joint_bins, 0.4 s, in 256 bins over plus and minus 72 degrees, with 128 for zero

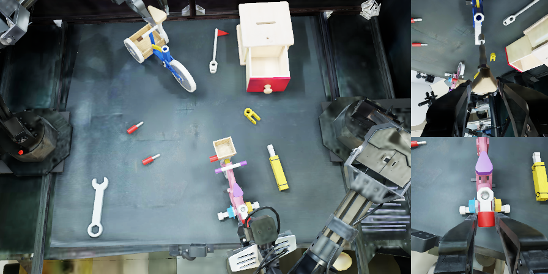R joints 53 34 -16 -38 101 133, -256 -122 111, 70 22 -68, 26 -96 -5, 21. L joints 44 18 -27 -30 97 -94, 225 74 267, -36 -34 -87, 68 -74 1, 33. Camera -290 -27 914, 30 0 -95, -3 -100 -1

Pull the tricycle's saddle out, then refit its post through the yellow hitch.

128 128 128 128 128 128 0 128 128 128 128 128 128 0
